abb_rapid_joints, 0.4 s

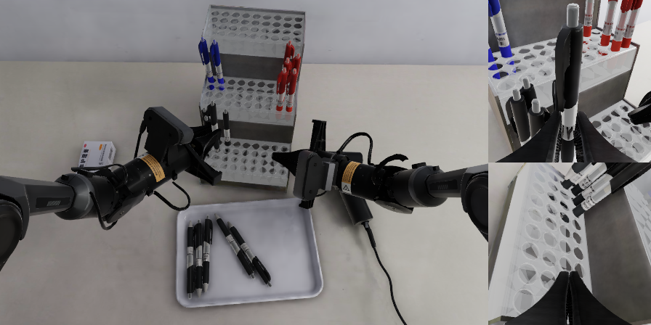R joints 14 127 -56 -57 -49 -24, 423 -36 75, 45 80 -38, 74 -11 66, 0. L joints -17 111 -43 30 -49 -15, 422 91 149, 74 -61 -28, -64 -77 -1, 10. Camera 12 5 718, 52 4 -85, 4 -100 -2
T_ROB_R: MoveAbsJ [14.0,127.1,-56.4,-57.0,-49.3,-23.9], vmax, fine, tool0;
T_ROB_R: g_MoveTo 0.0;
T_ROB_L: MoveAbsJ [-17.0,111.3,-43.1,29.9,-48.8,-15.2], vmax, fine, tool0;
T_ROB_L: g_MoveTo 9.8;

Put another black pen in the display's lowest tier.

T_ROB_R: MoveAbsJ [14.0,127.6,-56.0,-57.5,-48.4,-23.4], vmax, fine, tool0;
T_ROB_L: MoveAbsJ [-18.3,114.3,-46.3,28.8,-49.5,-15.0], vmax, fine, tool0;
T_ROB_L: g_MoveTo 0.0;
